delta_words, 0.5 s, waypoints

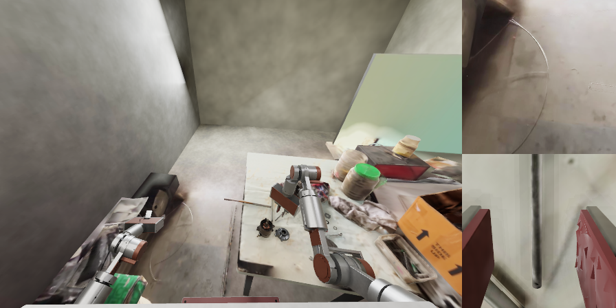R 267 759 480, 0 100 1, 63 0 -77, 28. L -426 816 489, -1 66 75, 100 3 0, 84. Base. Camera 801, 0 61 80, 100 0 0

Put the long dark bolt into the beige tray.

R left 2 down 25 near 2 tipnear 1 tipleft 1 close 1 L tipaway 0 B500500500
